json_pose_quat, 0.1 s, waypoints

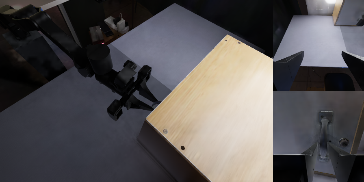R 741 -118 128, 99 17 2, 17 -99 0, 22. L 352 254 264, 74 1 -67, 2 -100 1, 86. Camera 787 -254 458, -29 36 -89, 72 69 5
{"right": {"position": [0.741, -0.118, 0.128], "rotation": [0.058, -0.696, -0.060, -0.713], "gripper": 0.022}, "left": {"position": [0.352, 0.254, 0.264], "rotation": [0.000, -0.914, -0.012, -0.407], "gripper": 0.086}}

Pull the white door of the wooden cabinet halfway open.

{"right": {"position": [0.745, -0.118, 0.126], "rotation": [0.057, -0.695, -0.057, -0.714], "gripper": 0.014}}
